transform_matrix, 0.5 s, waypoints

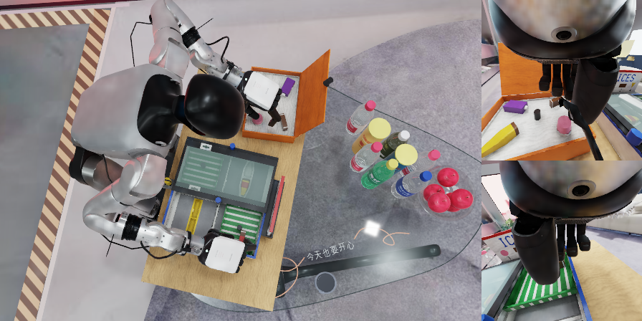R 215 -217 248, 15 39 -91, 98 -16 9, 28, tips 6 93 209, -10 168 199, -14 78 131, -32 79 122, -52 87 115. L 232 153 276, -1 -49 -87, -93 32 -17, 35, tips -57 -92 194, -71 -175 185, -50 -79 119, -66 -79 108, -83 -83 96. Camera 234 -315 1457, -4 27 -96, 99 16 0
right matrix: 0.107 0.983 0.146 0.215 0.906 -0.157 0.394 -0.217 0.410 0.090 -0.908 0.248; gripper: 0.028; thumb: 0.006 0.093 0.209; index: -0.010 0.168 0.199; middle: -0.014 0.078 0.131; ring: -0.032 0.079 0.122; little: -0.052 0.087 0.115
left matrix: -0.361 -0.933 -0.007 0.232 -0.813 0.318 -0.488 0.153 0.457 -0.170 -0.873 0.276; gripper: 0.035; thumb: -0.057 -0.092 0.194; index: -0.071 -0.175 0.185; middle: -0.050 -0.079 0.119; ring: -0.066 -0.079 0.108; little: -0.083 -0.083 0.096

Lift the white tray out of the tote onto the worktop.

right matrix: 0.127 0.960 0.248 0.209 0.836 -0.238 0.494 -0.219 0.534 0.144 -0.833 0.263; gripper: 0.036; thumb: 0.006 0.094 0.209; index: -0.010 0.167 0.199; little: -0.051 0.087 0.115
left matrix: -0.029 -0.997 0.067 0.251 -0.866 -0.008 -0.500 0.224 0.499 -0.073 -0.864 0.272; gripper: 0.044; index: -0.071 -0.176 0.185
